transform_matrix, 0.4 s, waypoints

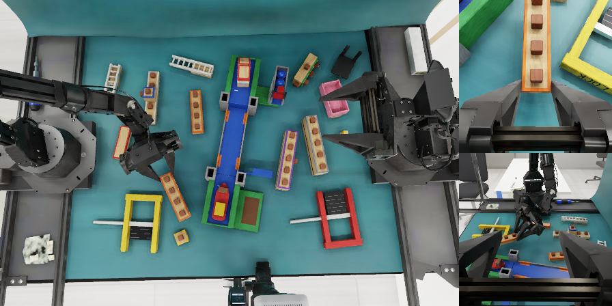R 1 -176 307, 0 100 -3, 100 0 -1, 64. L -60 175 48, -64 -28 -72, -44 90 3, 31. Camera -164 7 800, 21 0 -98, -2 -100 0
right matrix: 0.006 1.000 0.001 0.001 0.034 -0.001 0.999 -0.176 0.999 -0.006 -0.034 0.307; gripper: 0.064
left matrix: -0.638 -0.435 -0.636 -0.060 -0.332 0.900 -0.284 0.175 0.695 0.030 -0.718 0.048; gripper: 0.031

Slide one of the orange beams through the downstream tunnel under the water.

right matrix: 0.007 1.000 0.001 0.001 0.033 -0.001 0.999 -0.176 0.999 -0.007 -0.033 0.307
left matrix: -0.692 -0.578 -0.432 -0.023 -0.546 0.811 -0.210 0.206 0.472 0.090 -0.877 0.138; gripper: 0.016
